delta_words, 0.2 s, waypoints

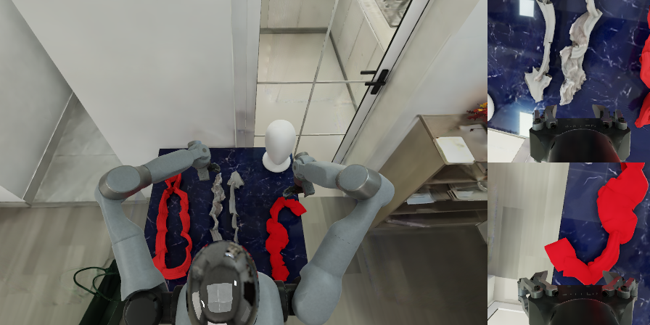R 255 1220 581, 0 100 -1, -98 0 -18, 94. L -162 1181 698, 9 96 27, -97 14 -20, 65. Camera 1344, 0 84 55, 100 0 0

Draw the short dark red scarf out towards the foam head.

R right 11 down 18 near 1 tipnear 1 ccw 7 tipleft 2 close 6 L right 0 open 1
